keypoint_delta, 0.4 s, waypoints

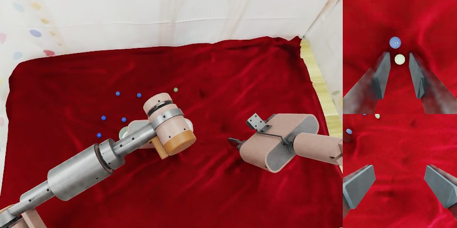R 195 582 184, -31 87 39, 77 -1 64, 67. L -13 675 172, 1 100 0, 100 -1 5, 24. Camera 695, 2 93 38, 100 -2 0

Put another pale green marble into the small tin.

R500500500497500497504500503 L500508500484500498516500500
